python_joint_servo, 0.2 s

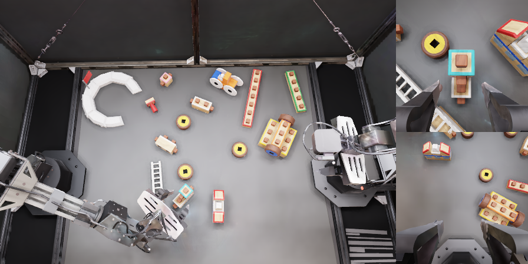R joints 4 -50 39 -3 76 4, 0 -290 239, -1 44 -90, 100 1 0, 51. L joints -27 14 25 39 50 80, -75 63 60, 37 -35 -86, -68 -73 0, 55. Camera -146 0 925, 31 0 -95, -3 -100 -1
right.servo_j([0.070, -0.864, 0.680, -0.051, 1.327, 0.062])
right.gripper.move(0.051)
left.servo_j([-0.463, 0.239, 0.439, 0.682, 0.870, 1.403])
left.gripper.move(0.055)

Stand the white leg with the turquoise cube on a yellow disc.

right.gripper.move(0.052)
left.servo_j([-0.454, 0.252, 0.444, 0.684, 0.864, 1.408])
left.gripper.move(0.056)
